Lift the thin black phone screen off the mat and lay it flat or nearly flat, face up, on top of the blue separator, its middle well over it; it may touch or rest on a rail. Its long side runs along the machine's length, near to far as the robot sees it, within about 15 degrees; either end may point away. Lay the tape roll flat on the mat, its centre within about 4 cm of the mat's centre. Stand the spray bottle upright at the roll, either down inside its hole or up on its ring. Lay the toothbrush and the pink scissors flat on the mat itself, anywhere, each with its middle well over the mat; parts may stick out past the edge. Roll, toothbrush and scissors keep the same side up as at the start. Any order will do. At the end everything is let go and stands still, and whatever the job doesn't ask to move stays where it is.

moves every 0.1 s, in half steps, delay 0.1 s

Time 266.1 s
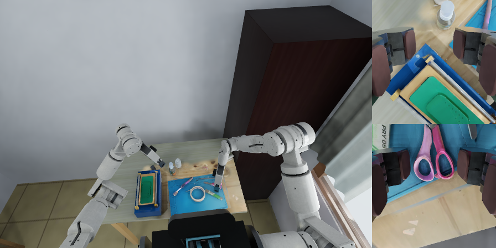C546 R547807396500600500536500593070e578633354 L452759414520596521573500432060e391713351

hold
R500500500500500500509
hold
hold
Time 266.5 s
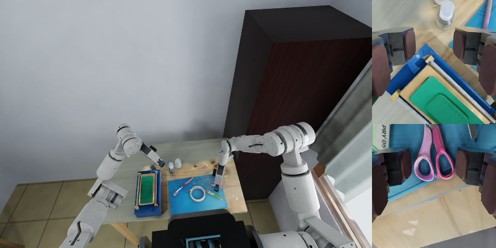C546 R547807396500600500536500593063e578633354 L452759414520596521573500432060e391713351

R500500500500500500508
hold
hold
R500500500500500500510
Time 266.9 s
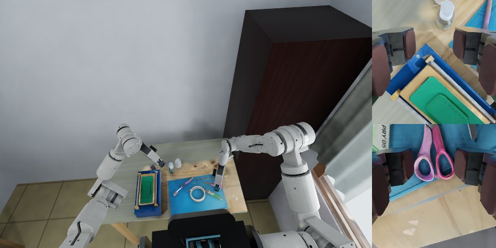C546 R547807396500600500536500593067e578633354 L452759414520596521573500432060e391713351

hold
hold
R500500500500500500508
hold
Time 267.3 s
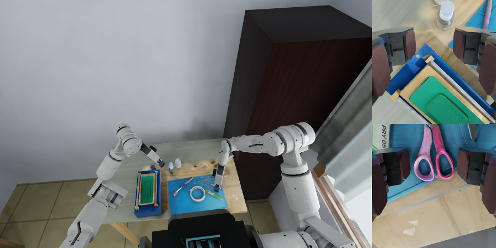C546 R547807396500600500536500593069e578633354 L452759414520596521573500432060e391713351

hold
R500500500500500500509
hold
hold
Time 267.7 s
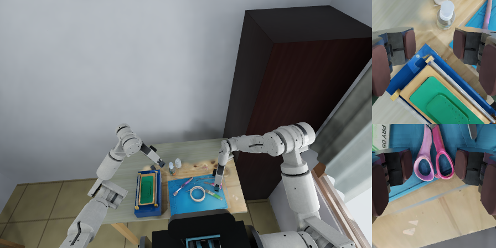C546 R547807396500600500536500593066e578633354 L452759414520596521573500432060e391713351

R500500500500500500507
hold
hold
R500500500500500500506
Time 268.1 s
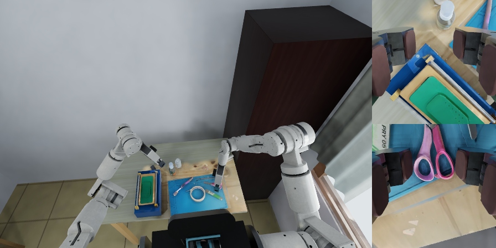C546 R547807396500600500536500593069e578633354 L452759414520596521573500432060e391713351

R500488500 L490494500
R500476500 L481486499
R493472503502498501479 L481488499
R489474502502498501473 L487492501
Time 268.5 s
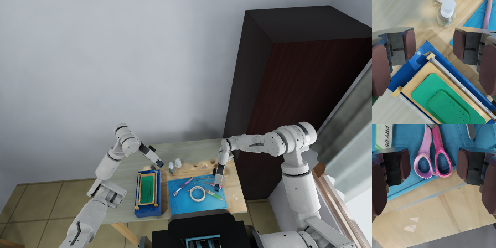C546 R547804396500600500535500594055e579631353 L450758414520596521573500431060e390713351

R486476500502498501505e517486497 L488492499
R486476500502498501506e522488500 L488492499
R487482501 L493494500e507508497
R484486502503496502500 L493496500e508510498
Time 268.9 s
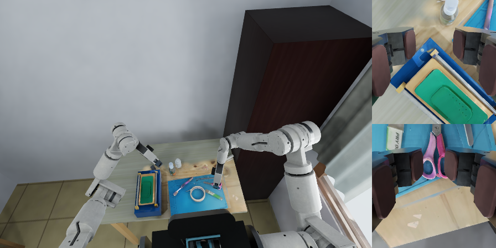C546 R545800395500600501533499594035e581628352 L447756414520596521573500432060e389712351

R480486501505494506512 L496494499
R478484500505492506500e521486497 L493494500
R479484498505492503500 L493496500
R478486500504494505511 L493496500
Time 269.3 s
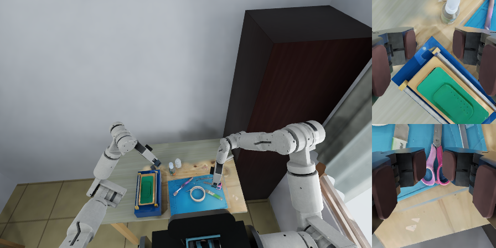C546 R540796396496600504529497596038e584626350 L446755414520596521573500432060e390712351

R483488500502496504500 L493496500
R487490501503496502500 L496496499
R487492501503496502507 L496496499e508510498
R487492498502496501505e518500505 L496498499e509510497
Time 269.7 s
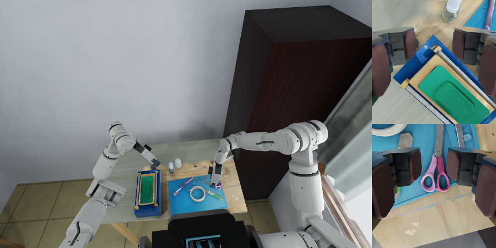C546 R537794396494600507526495596044e585624350 L445755413520596521573500432060e390712351

R488492499502496501500e520500506 L498498499
R486492500502498504500 L496498499
R490494500502498504508 L496498499
R491494499 L496498499
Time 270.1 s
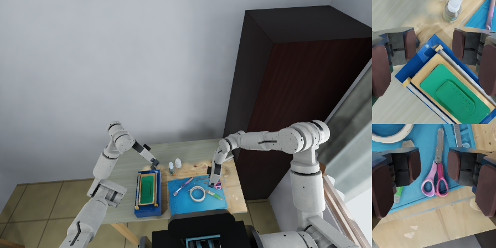C546 R534793396492599508524494597043e588624350 L444754413520596521573500432060e391713351

R493494500
R493496500502498501511 L497498501e508508498
R493496500 Le511508498
R493496500502498501500 L500498500
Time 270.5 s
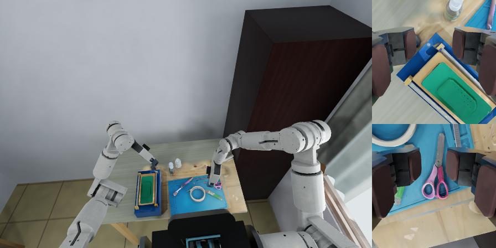C546 R533791396491599509523493597037e588623350 L443753413520596521573500431060e391713351

R494496501502498501508e515502506
R496496499e517504507
R495498497 L498500499
R494498501501498503506
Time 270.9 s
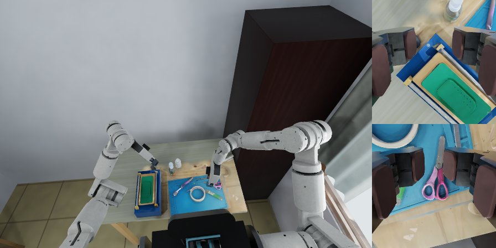C546 R532791395490599510521493598036e590623350 L443753413520596521573500431059e392713351

R494498501501498503509 L498498499
R496498499 Le510508500
R496498499 L497498501e511510498
R497496501502498501511
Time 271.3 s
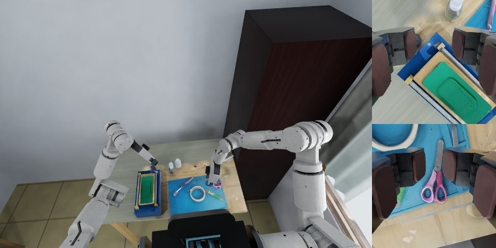C546 R531790396489599510521493598039e591623351 L443753413520596521573500431059e393713351

R497496501
R497498498 L498500499
R496498499500500500510
R494498501 L497498501
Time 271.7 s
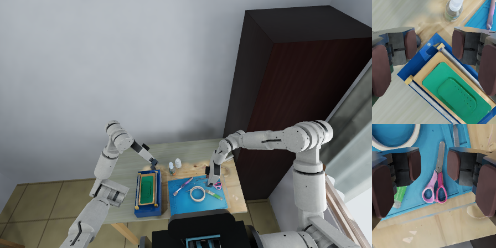C546 R530790396488599510520492598044e592623350 L443753413520596521573500431059e393713351

Re511502505
R500498500502498501507e511502505 Le507508497
R498500499502498501507 Le507508497
hold
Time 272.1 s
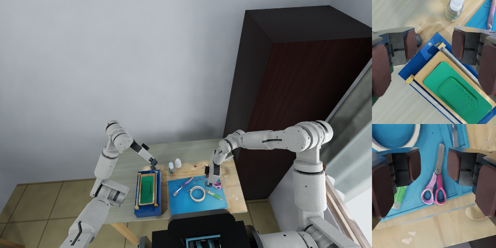C546 R529789396488599511519492598041e592623351 L442752413520596522573500431059e394713351

hold
R500500500500500500512
hold
hold
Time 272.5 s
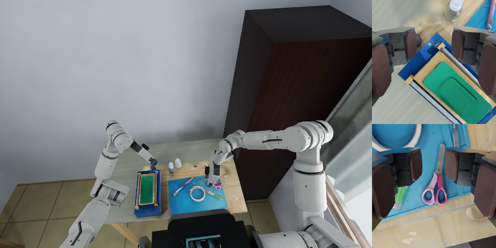C546 R529789395488599511519492598037e592623351 L442752413520596521573500431059e394714351

R500500500500500500511
hold
hold
R500500500500500500506
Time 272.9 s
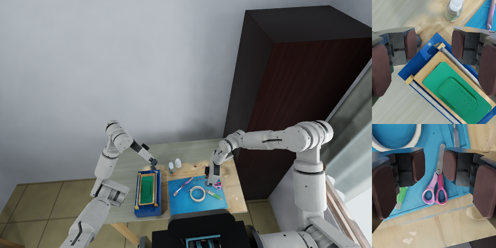C546 R529789395488599510519492598038e592623351 L442752413520596521573500431059e394714351

R500500500500500500506
hold
hold
R500500500500500500510
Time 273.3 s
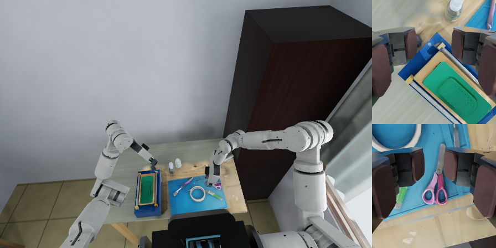C546 R529789395488599510519492598041e592623351 L442752413520596522573500431058e394714351

hold
hold
R500500500500500500510
hold
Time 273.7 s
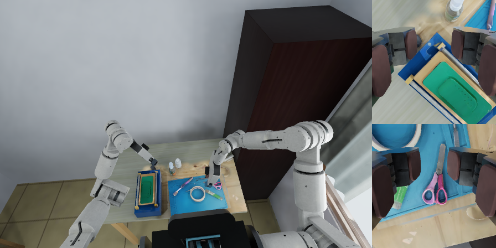C546 R529789395488599510519492598045e592623351 L442752413520596522573500431058e394714351

hold
R500500500500500500506
hold
hold
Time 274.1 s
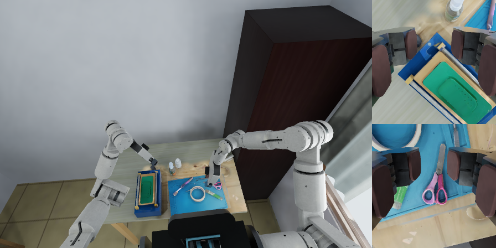C546 R529789395488599510519492598041e592623351 L442752413520596522573500431058e394714351

R500498500500500500505
R500500500500500500511
R476506510502498501500e488510507
R410520529508488506500e457536517
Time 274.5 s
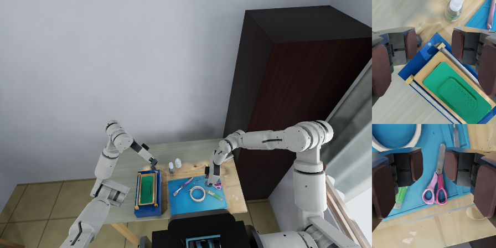C546 R529789396488599511519492598036e590625351 L442752413520596522573500431057e394714351

R327534535513478513510e422566522
R262538515514474519500e401590522
R237534481511474522500e399598514
R261522454508476524511e414588502
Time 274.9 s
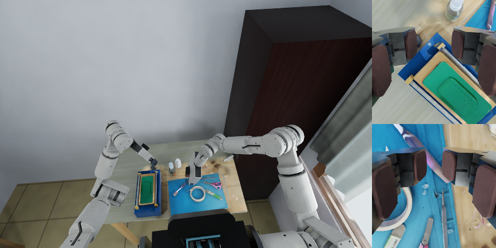C546 R489795402475595517505483598037e576637355 L442752413520596522573500431057e394714351

R345510458503486517500e448556498
R441506477501494506500e478524497
R488502497499498502507
R500500500500500500507
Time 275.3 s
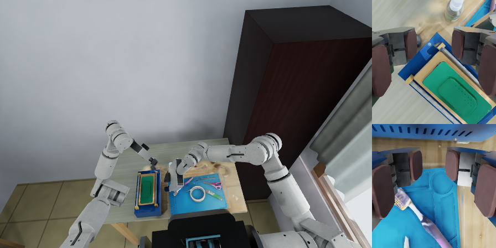C546 R462797395464592516497481598045e566648355 L442752413520596522573500431057e394714351

hold
hold
R500500500500500500510
hold
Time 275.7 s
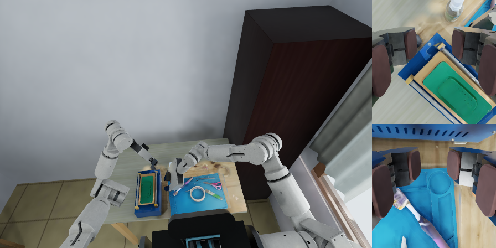C546 R462797395464592517498481598043e566648355 L442752413520596522573500431057e394714351

hold
R500500500500500500512
hold
hold
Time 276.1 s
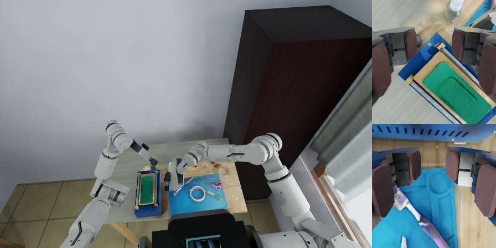C546 R462797395464592517498481598038e566648355 L442752413520596522573500431057e394714351

R500500500500500500509
hold
hold
R500500500500500500506
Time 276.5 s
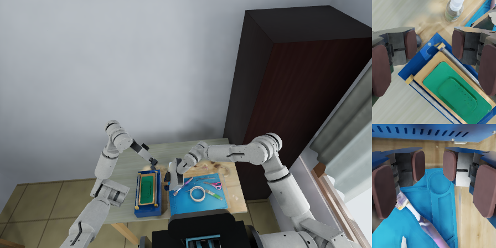C546 R462797395464592517498481598036e566648355 L442752413520596522573500431057e394714351

R500500500500500500508
hold
hold
R500500500500500500511
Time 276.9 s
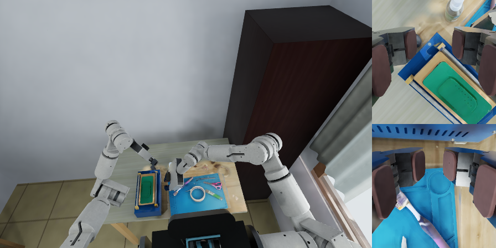C546 R462797395464592517498481598040e566648355 L442752413520596522573500431057e394714351

hold
hold
R498500499500500500511
hold
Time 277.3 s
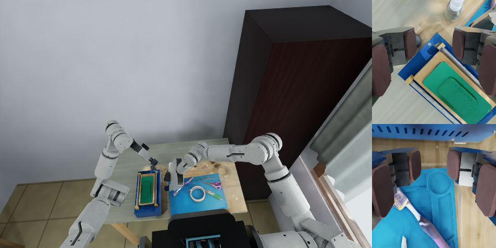C546 R462797395464592517498481598045e566648355 L442752413520596522573500431058e394714351

hold
R500500500500500500507
hold
hold
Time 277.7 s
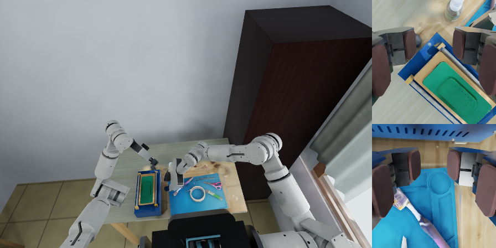C546 R462797395464592517497481598040e566648355 L442752413520596522573500431058e394714351

R500500500500500500505
R500500500500500500507
hold
hold
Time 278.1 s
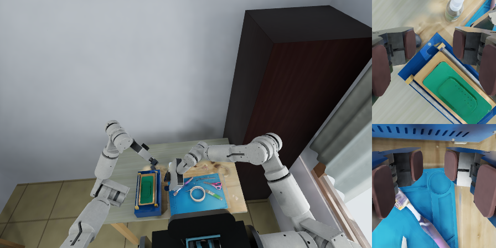C546 R462797395464592517497481598036e566648355 L442752413520596522573500431059e394714351

R500500500500500500511
hold
hold
R500500500500500500509
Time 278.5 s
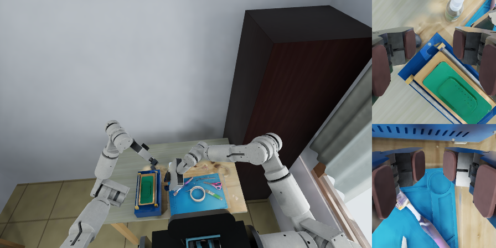C546 R462797395464592517497481598039e566648355 L442752413520596522573500431060e394714351

hold
hold
R502500501500500500507
R500500500500500500507
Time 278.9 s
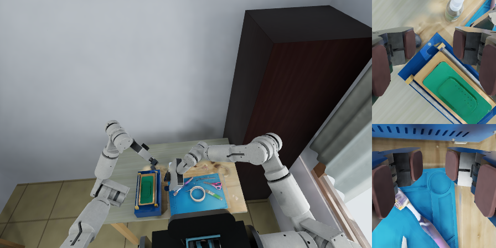C546 R462797395464592517497481598043e566648355 L442752413520596522573500431060e394714351

hold
hold
R502500501500500500511
hold
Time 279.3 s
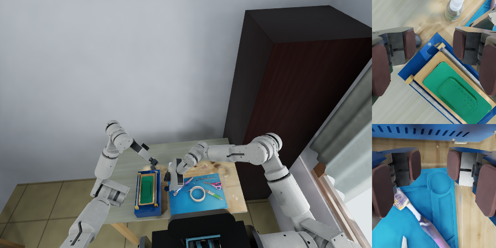C546 R462797395464592517497481598043e566648355 L442752413520596522573500431060e394714351

hold
R500500500500500500510
hold
hold
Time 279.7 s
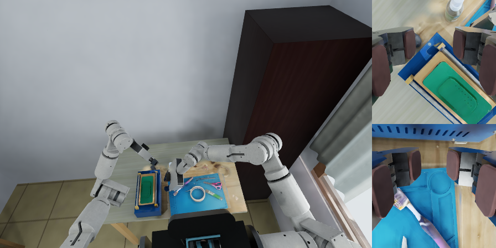C546 R462797395464592517497481598038e566648355 L442752413520596522573500431060e394714351

R500500500500500500508
R500500500500500500505
hold
R500500500500500500505
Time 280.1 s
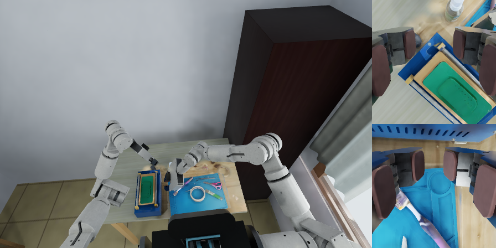C546 R462797395464592517497481598037e566648355 L442752413520596522573500431060e394714351

R500500500500500500508
hold
hold
R500500500500500500511
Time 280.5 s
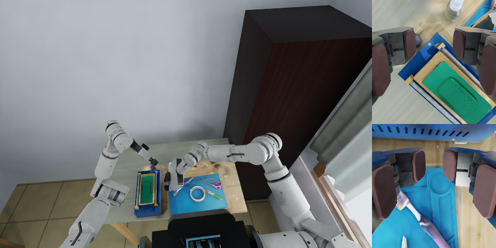C546 R462797395464592517497481598039e566648355 L442752413520596522573500431060e394714351

hold
hold
R500500500500500500509
hold
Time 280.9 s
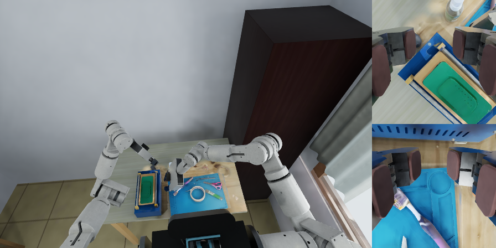C546 R462797395464592517497481598044e566648355 L442752413520596522573500431060e394714351

hold
R500500500500500500507
R500500500500500500507
hold
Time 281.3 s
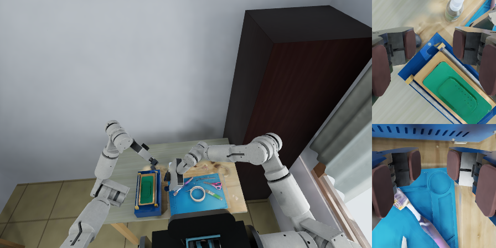C546 R462797395464592517497481598040e566648355 L442752413520596522573500431060e394714351

R500500500500500500505
R500500500500500500507
hold
R494514505e500522510
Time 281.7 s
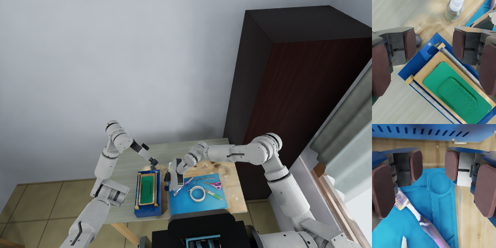C546 R462797395464592517497481598036e566649355 L442752413520596522573500431060e394714351

R484542516500500500510e499560523
R483550515e499568523
R489528505e499536512
R497508498499500502507
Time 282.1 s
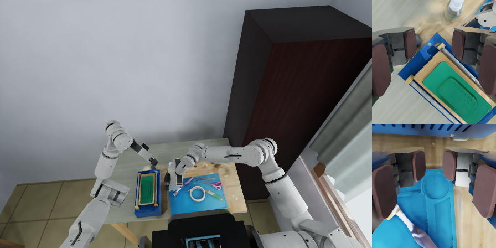C546 R460804398464592517497481598037e566657358 L442752413520596522573500431059e394714351

R500500500500500500506
hold
R498500499500500500505
R498500499499500502509
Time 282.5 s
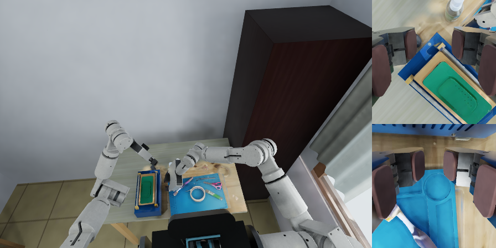C546 R460805398464592517498481598040e566658359 L442752413520596522573500431059e394714351

hold
hold
R500500500500500500511
hold
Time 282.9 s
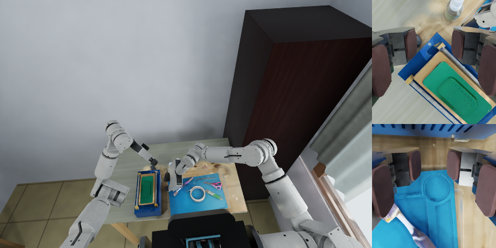C546 R460805398464592517498481598045e566658359 L442752413520596522573500431058e394714351

hold
R500500500500500500507
hold
hold
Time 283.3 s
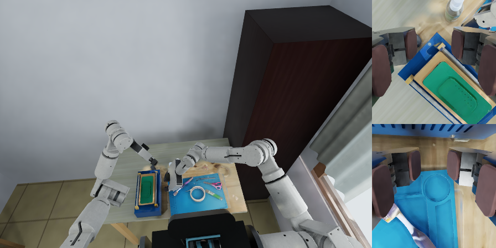C546 R460805398464592517498481598041e566658359 L442752413520596522573500431058e394714351

R500500500500500500505
R500500500500500500507
hold
hold
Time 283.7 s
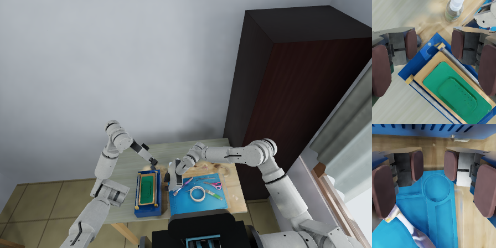C546 R460805398464592517498481598033e566658359 L442752413520596522573500431060e394714351

R500500500500500500512
hold
hold
R500500500500500500510
